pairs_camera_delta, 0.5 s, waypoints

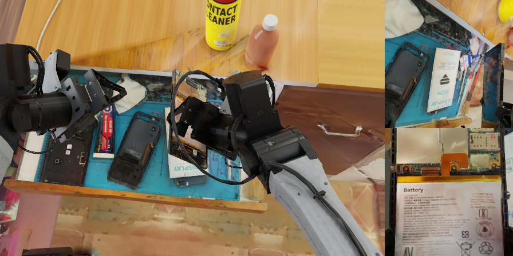R -1 -2 706, -59 -10 80, 72 37 58, 95. L -162 -41 681, 58 -13 80, 69 -44 -57, 98. Camera 823, 0 -32 -95

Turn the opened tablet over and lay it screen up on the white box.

R: position x=-9 y=-13 z=-30 rotation rx=-4.2 ry=-23.6 rz=+12.6 grip=-41 | L: position x=+57 y=-8 z=+6 rotation rx=-1.6 ry=+16.4 rz=-11.8
